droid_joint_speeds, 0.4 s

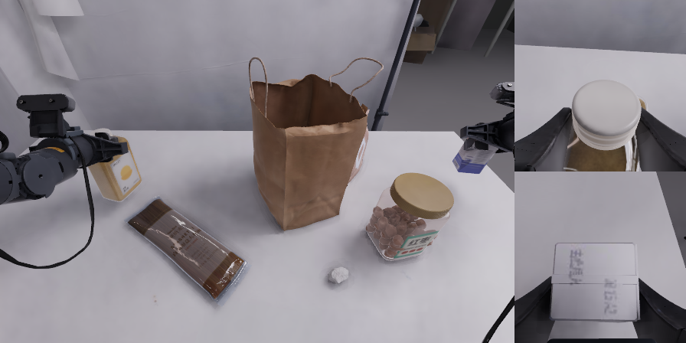R joints -10 112 -81 16 30 -25, 472 -482 137, 60 -11 -79, -19 -98 -1, 50. L joints -1 89 -43 -7 -14 5, 426 339 177, 89 5 -46, 5 -100 0, 41. Camera 10 0 479, 74 3 -67, 3 -100 -2

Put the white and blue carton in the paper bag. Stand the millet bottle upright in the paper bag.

[0.00, 0.01, 0.00, 0.01, -0.01, -0.01, 0.92, -0.01, 0.02, 0.00, -0.03, -0.02, 0.02, 1.00]
